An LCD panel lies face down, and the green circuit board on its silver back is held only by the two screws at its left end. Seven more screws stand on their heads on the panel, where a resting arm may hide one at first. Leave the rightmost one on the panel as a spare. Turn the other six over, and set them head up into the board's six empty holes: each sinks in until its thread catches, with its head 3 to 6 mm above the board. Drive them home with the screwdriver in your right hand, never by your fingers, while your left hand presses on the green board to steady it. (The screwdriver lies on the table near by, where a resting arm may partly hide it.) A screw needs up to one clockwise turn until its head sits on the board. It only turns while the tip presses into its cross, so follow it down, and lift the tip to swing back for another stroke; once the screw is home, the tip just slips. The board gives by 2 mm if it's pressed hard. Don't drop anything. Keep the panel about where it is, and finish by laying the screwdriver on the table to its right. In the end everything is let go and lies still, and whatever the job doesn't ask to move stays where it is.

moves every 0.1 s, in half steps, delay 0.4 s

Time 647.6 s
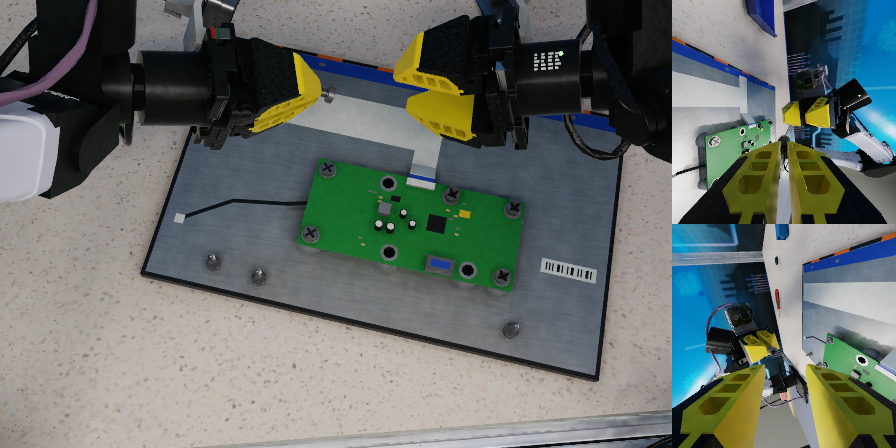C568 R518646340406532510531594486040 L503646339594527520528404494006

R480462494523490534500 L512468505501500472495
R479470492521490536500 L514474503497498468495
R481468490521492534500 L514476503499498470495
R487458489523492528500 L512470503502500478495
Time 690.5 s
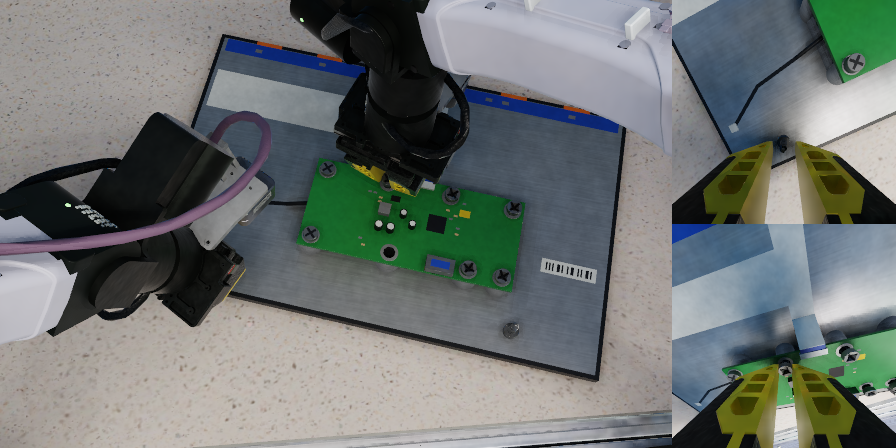C568 R517673331498600494589499454013 L478678312522593530579501439022

R505530494493500493490
R505530494493500493490
R505530494493500493490
R504530496493500493490
R504524496493500493514 L500500500500498500478
R504516496493500493507 L500500500500498500478
R504504496493500493505 L500498500500498500493
R504482496494500495500 L500494500500498500495
R504470498501498510500 L500478502493496485495
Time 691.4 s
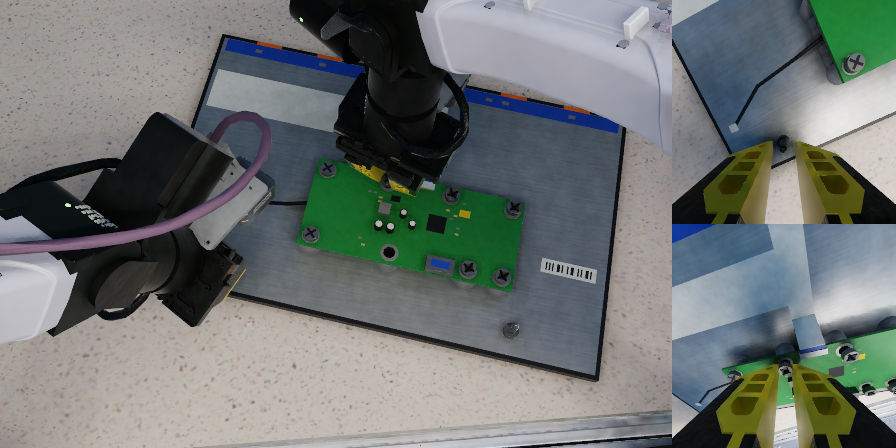C568 R517673331499600494589498454013 L478678312522593530579501439014

R506468497506496525500 L500464502489492473495
R506458497510492539500 L502448502482490460495
R501444508517492550500 L508440501476490454495
R501440512519492552521 L518440500473492449495
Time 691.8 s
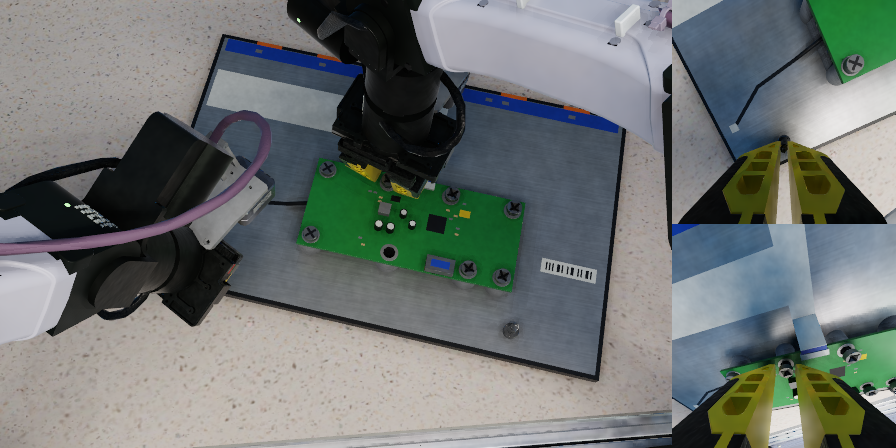C568 R517674331499600492589497455020 L478678312522593530579501439006

R490444519521490554521 L526442499471494447495
R484448521521488556512 L530446501469494447495
R482448524523488558500 L534444505469494445495
R481444526524488561500 L539448514469494443495
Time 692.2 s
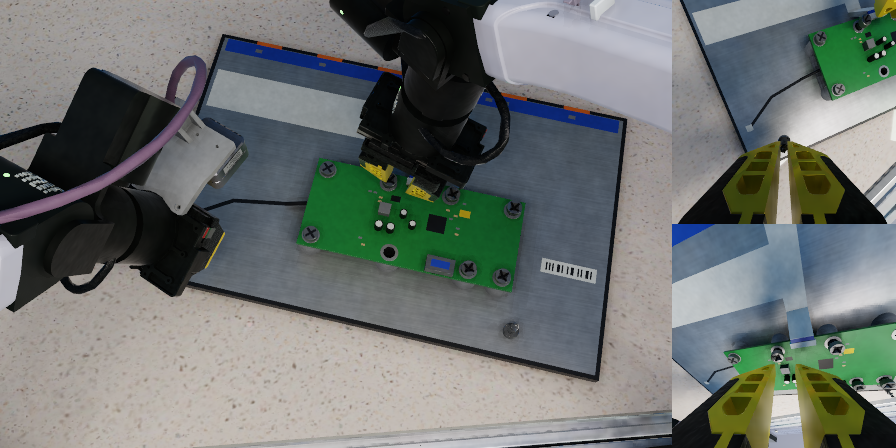C568 R520669329484599496589512456024 L477669316535589529582486445006

R479440528526486561500 L543456516467492443495
R477436530526486563500 L544464520465494444495
R477434530528486563500 L548464527465492442495
R477432532528486563500 L549462537470492441495
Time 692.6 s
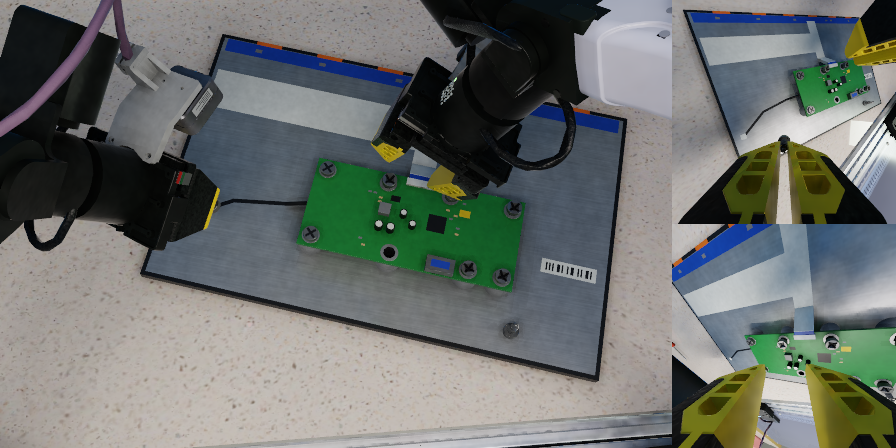C568 R522663330462592501584535460040 L479658320554580525579462451006

R475428532530486563500 L550460543472492441495
R472426536532484563500 L554460547474492439495
R472424536532484563500 L555458552476492439495
R470424535534484564500 L555460554478490440495
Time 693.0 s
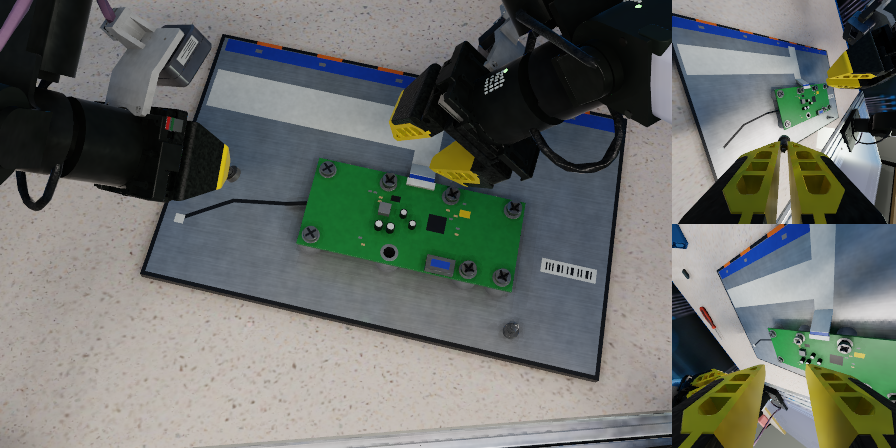C568 R522657332440580506573558465040 L484652324570569519570439462006

R468422535534486566500 L555460556478490440495
R463428533534486564500 L555464552480492440495
R461432530530488561500 L554474541479494444495
R465444527525490551500 L544486526482498454495
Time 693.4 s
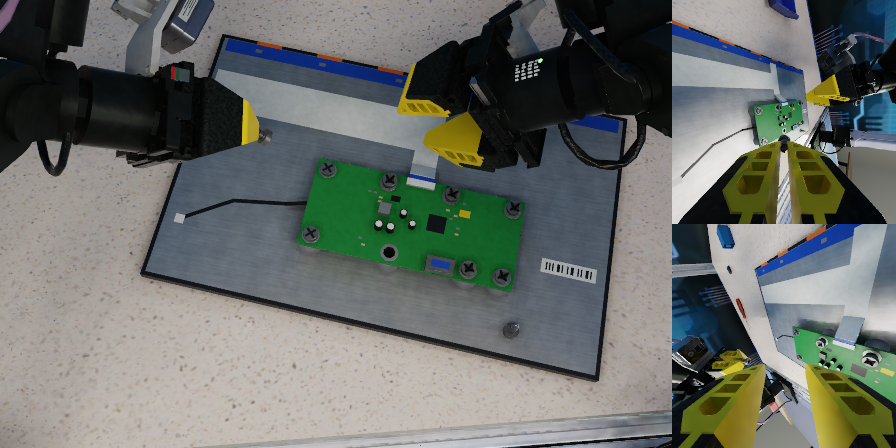C568 R521652336422561509557577472040 L490648331584552517555420475006

R470456523522490544500 L541490514484500460495
R474460518522492540500 L539490508488502463495
R477464514520492538500 L536496503487502467495
R481466510519494534500 L530502499489504471495
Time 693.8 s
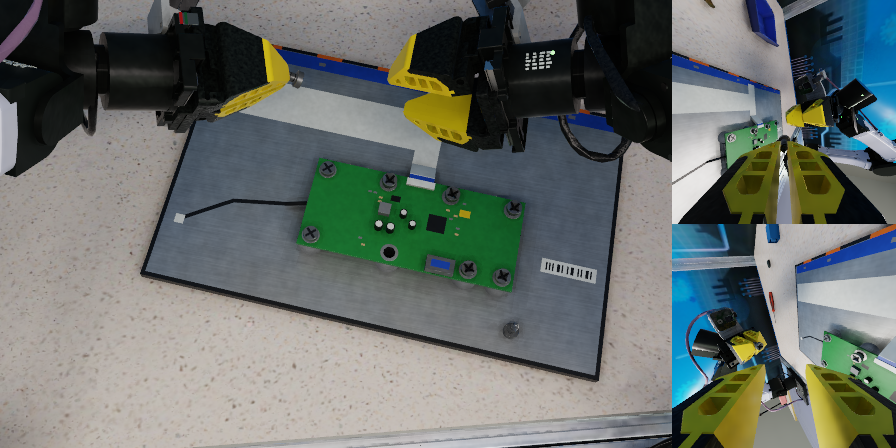C568 R517646339408538511536592482040 L496643341592532523535407487006

R485466509518494526500 L523504494492504479495
R487468505519494528500 L521506490492504477495
R486472503519494530500 L523510488490502475495
R486480501519494534500 L525518488487502473495
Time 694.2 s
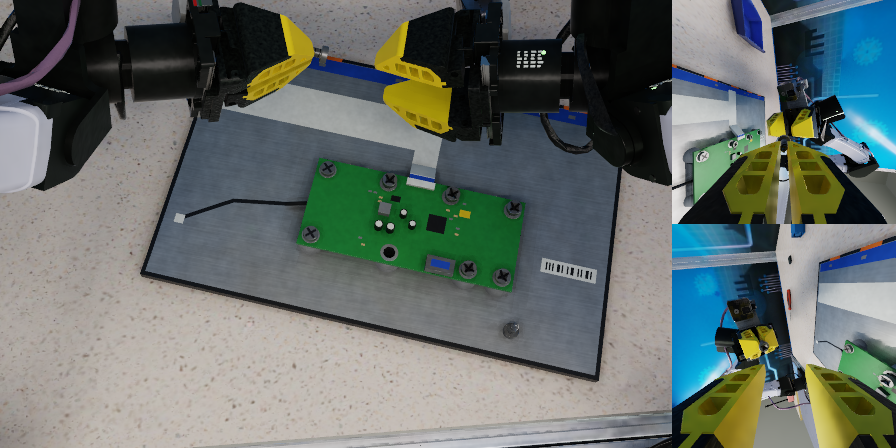C568 R514645341403523511521597487040 L501640344595518525520402493006

R488478499519494532500 L521518490486500475495
R490468495520494526500 L513510491492500481495
R493462491518494518500 L507508493497500488495
R495466489517494514500 L503510492499500494495
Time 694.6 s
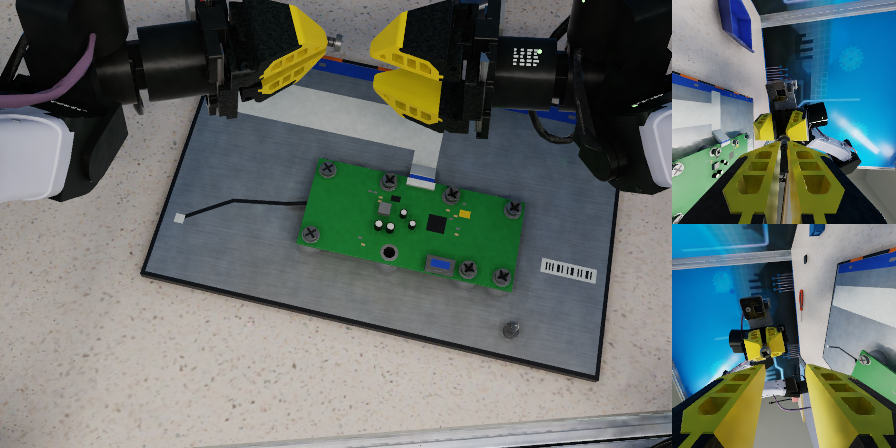C568 R512643343401511511510599491040 L504639345596508525509401497006

R495478489513494509500 L503520492
R495484489511494507500 L503526490
R495490489510496505500 L503526490
R495492491508496505500 L503526490
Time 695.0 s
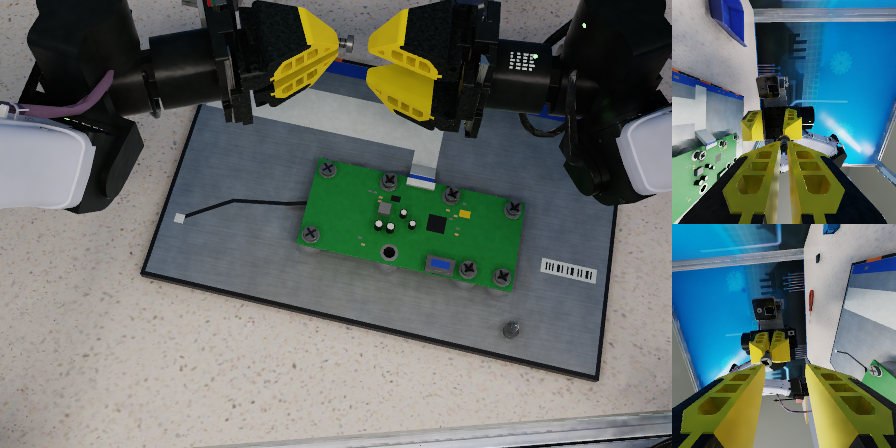C568 R512642344401502511501600494040 L506638345597501525501400500006

R495492491508496505500 L503526490
R495492491508496505500 L503526490
R495492491508496505500 L503526490
R495492491508496505500 L505526492
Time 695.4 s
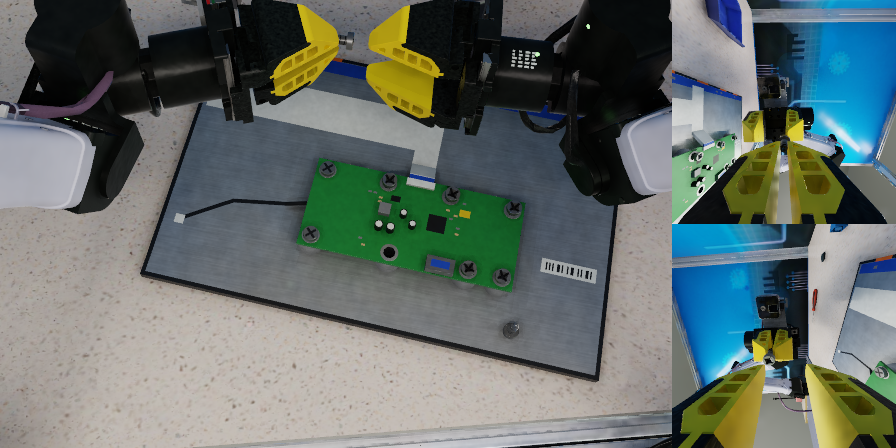C568 R511641344401500511500600496040 L506637345597500525500400500006

R497494494508498503500 L502520496
R497496494506498503500 L502508498
R497498494506498503500
R497498494506498503500
R497498494506498503500
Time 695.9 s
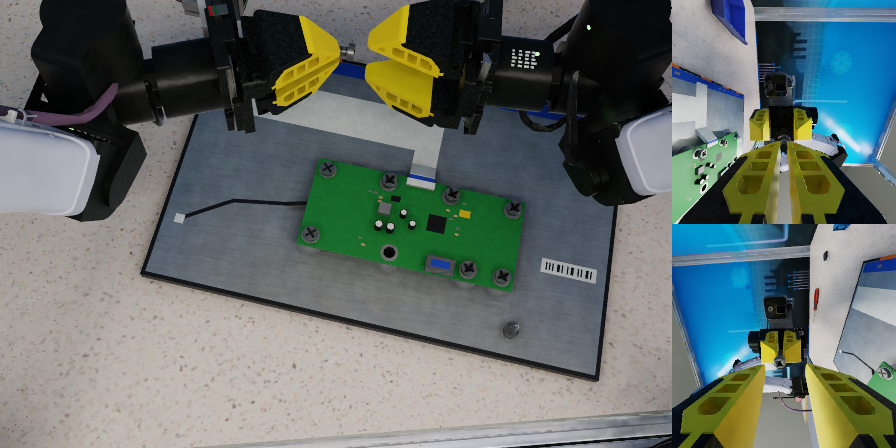C568 R511640343401500510499600497040 L506640344597501525500400502006

R499498494506498503500
R498498496506498503500
R498498496
R498500496
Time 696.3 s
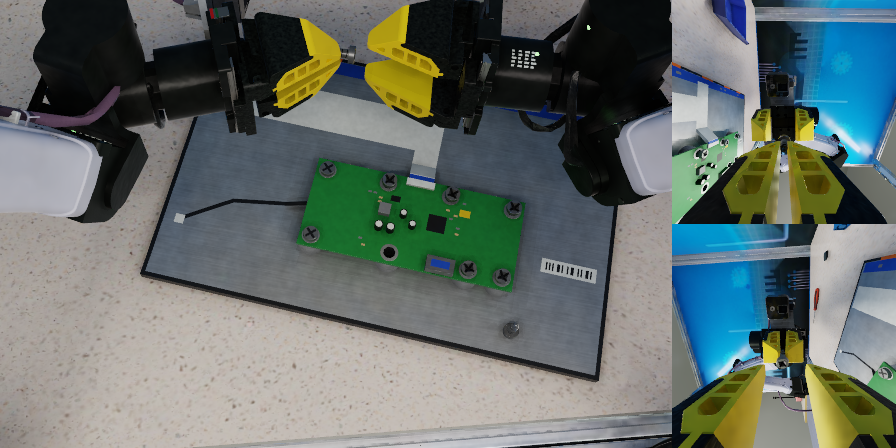C568 R511640343400500510499600497040 L506640344597501525500400502006

R498500496
R498500496
R498500496
R498500496
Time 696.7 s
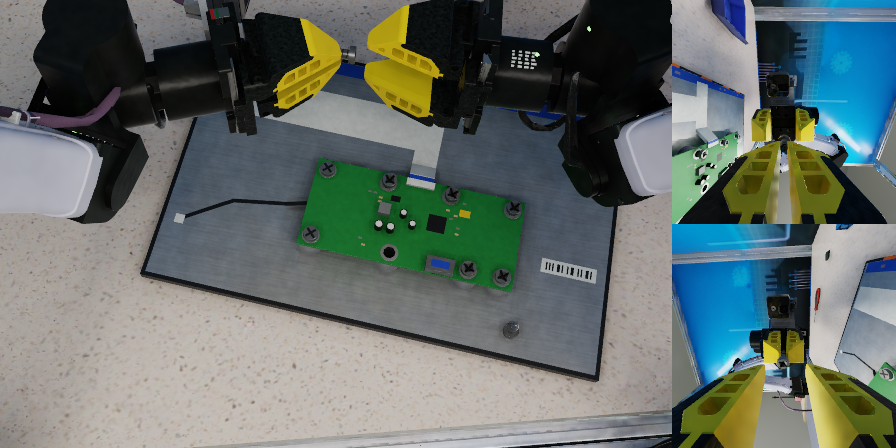C568 R511640343400499510499600498040 L506640344597501525500400501006

R498502496
hold
hold
hold
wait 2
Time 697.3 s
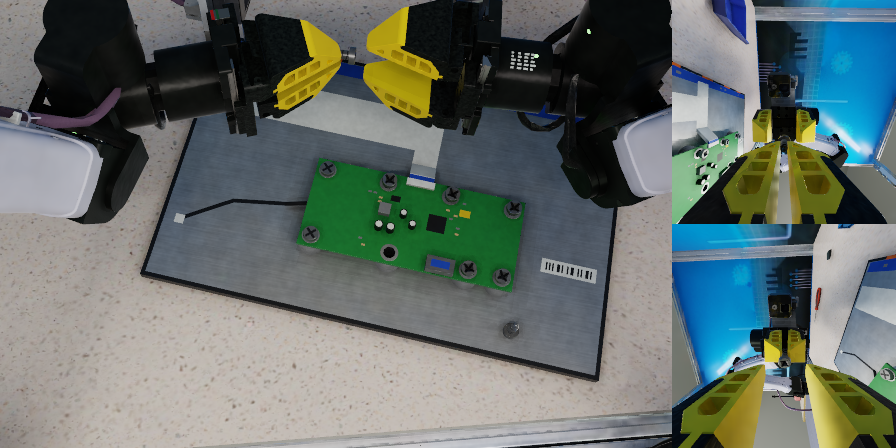C568 R511640343400498509498600499040 L506640344597501525500400502006

hold
R496500498 L504500496
R495500493500498500500 L509500493500502500495
R491500491 L513500489500504500495
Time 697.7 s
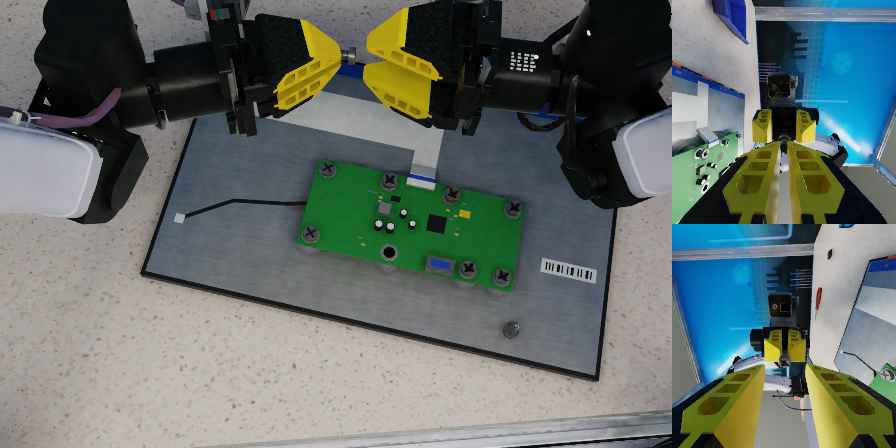C568 R511640342400498509498600499040 L506640344597501525500400502006

R494500495 L511498493
L504498496
hold
R502498504
R502498504 L498496500
R500498504 L498496500
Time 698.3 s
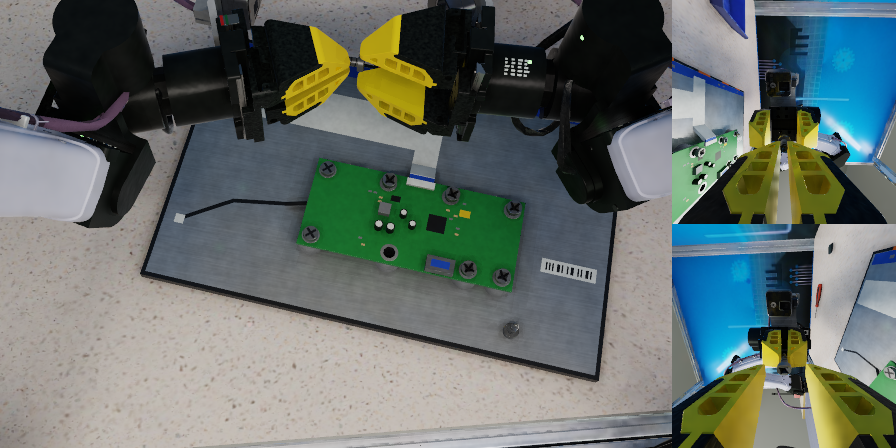C568 R510640341400498507498600499040 L508641342597501523500400502006

R502498504 L498496500
R502498504
R500498504
R500498504
R502498504
R502498504
R502498504
R502498504
R500498504
R500498504
R500498504
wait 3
R500498502500500500460
R500498502500500500460
R500498502500500500482
R500498502500500500488
R500498502500500500488
R500498502500500500488
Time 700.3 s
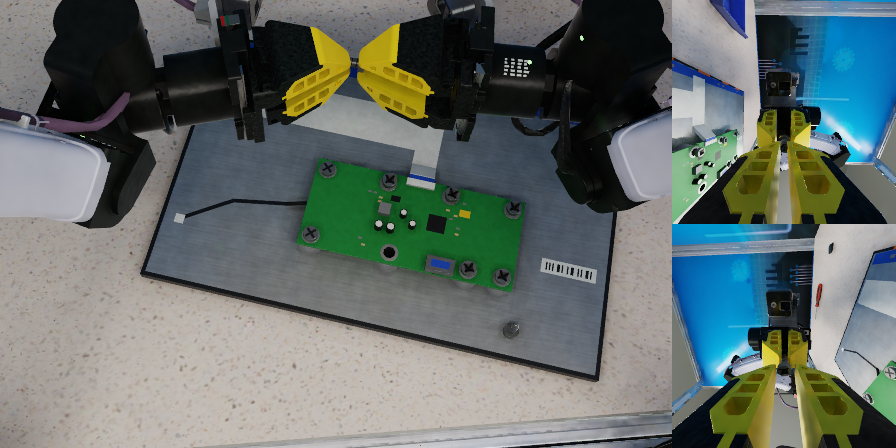C568 R510640341400498507498600499016 L508641342597501523500400502006

L500496500500500500517
L500496500500500500517
L500496500500500500513
hold
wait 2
